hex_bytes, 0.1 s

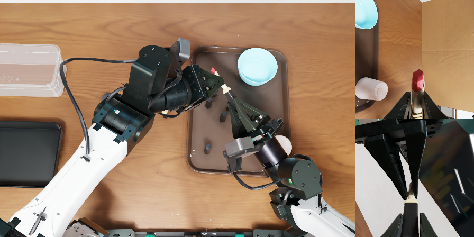R 121 622 254, -57 -30 76, 56 -82 10, 14. L 85 604 294, 84 38 38, 43 -90 -3, 9. Camera 908, 0 94 34, 100 0 0

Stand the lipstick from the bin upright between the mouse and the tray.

800800800801802A92FFF800800800800800800FB9
